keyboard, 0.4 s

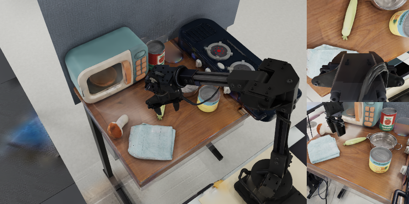R 36 699 487, 19 98 11, 97 -21 16, 41. Camera 790, 0 81 59, 100 0 0

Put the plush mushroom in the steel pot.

> a57 f5 w3 e15 j4 x1
